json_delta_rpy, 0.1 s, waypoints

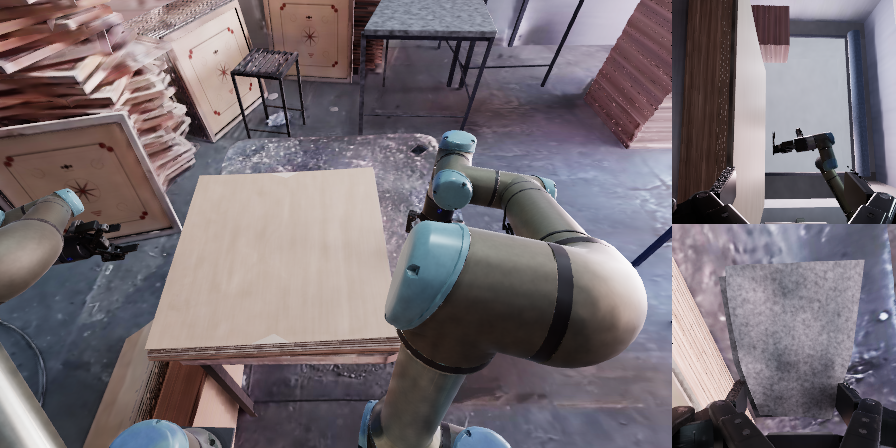R 505 -276 127, -19 5 -98, -28 -96 1, 73. L 511 555 147, 23 -97 3, -1 3 100, 88. Camera -60 -54 895, 64 3 -77, 3 -100 -2

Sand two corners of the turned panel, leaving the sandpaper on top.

{"right": {"position": {"x": -2.4, "y": 3.0, "z": 5.9}, "rotation": {"roll": -0.1, "pitch": 0.4, "yaw": -0.6}, "grip": 0.70}, "left": {"position": {"x": -0.5, "y": -0.1, "z": -0.9}, "rotation": {"roll": 0.0, "pitch": 0.0, "yaw": 0.1}}}
